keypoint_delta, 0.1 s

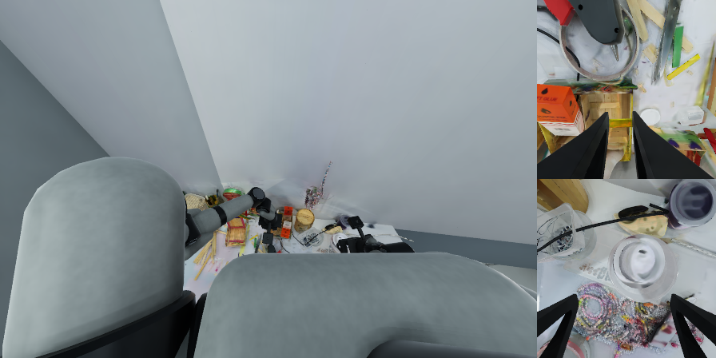R 336 644 239, -8 89 44, 98 0 18, 89. L 10 698 336, 0 100 0, -99 0 13, 21. Base. Camera 788, 0 72 69, 100 0 0

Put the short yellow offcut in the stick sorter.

R500500500 L515508516503499501494500502 B500500500
